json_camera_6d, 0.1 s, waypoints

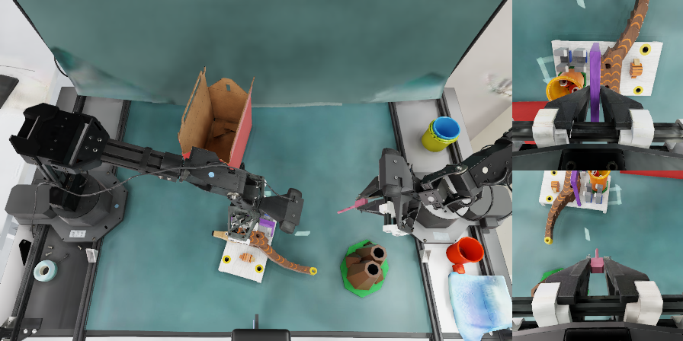R 232 71 735, -60 25 76, 13 -90 41, 15. L -10 117 814, 12 44 89, -27 88 -40, 11. Camera 906, -1 -42 -91
{"right": {"position": [0.232, 0.071, 0.735], "rotation": [-0.787, -0.343, -0.512, 0.130, -0.905, 0.406], "gripper": 0.015}, "left": {"position": [-0.010, 0.117, 0.814], "rotation": [0.955, 0.189, -0.228, -0.269, 0.875, -0.401], "gripper": 0.011}}

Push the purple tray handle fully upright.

{"right": {"position": [0.232, 0.071, 0.735], "rotation": [-0.793, -0.341, -0.505, 0.131, -0.905, 0.405], "gripper": 0.000}, "left": {"position": [0.012, 0.091, 0.802], "rotation": [0.954, 0.183, -0.239, -0.268, 0.876, -0.400], "gripper": 0.000}}
